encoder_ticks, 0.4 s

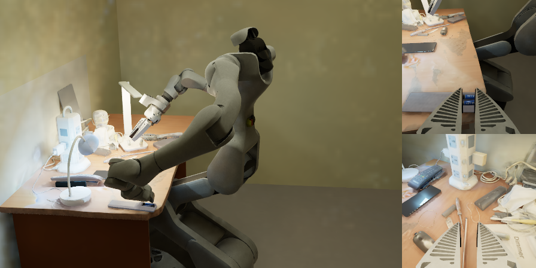R joints -63 -39 -24 -116 21 -65 36, 316 -55 90, 42 57 -71, 80 -60 0, 36. L joints 157 58 -43 -95 -29 -24 -70, -48 359 41, 21 -71 -67, -96 -28 -1, 26. Base. Camera -890 1517 818, 44 -83 -34, -88 -47 0
1329,1607,1779,729,2290,1305,2457,36,3836,2706,1553,962,1714,1772,1249,26,0,0,2048

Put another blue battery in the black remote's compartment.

1329,1607,1779,729,2290,1305,2457,36,3842,2730,1582,988,1707,1745,1273,25,0,0,2048
